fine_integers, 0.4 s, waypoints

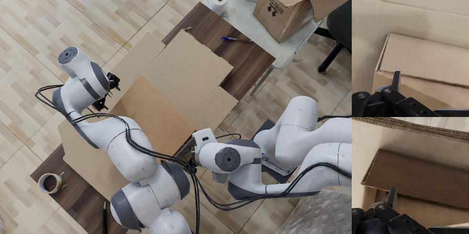R 228 -20 214, 29 3 -96, -22 97 -3, 88. L 619 22 199, -22 -6 -97, 19 -98 2, 88. Camera 180 131 1375, 16 -18 -97, -75 -66 0
22772,-1972,21385,-3233,28298,8,8760,61873,2202,19898,30694,2912,-3585,8760

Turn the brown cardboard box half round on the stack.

23466,-1440,19405,-1004,28012,43,8760,63457,1963,18802,31168,1092,-3671,8760
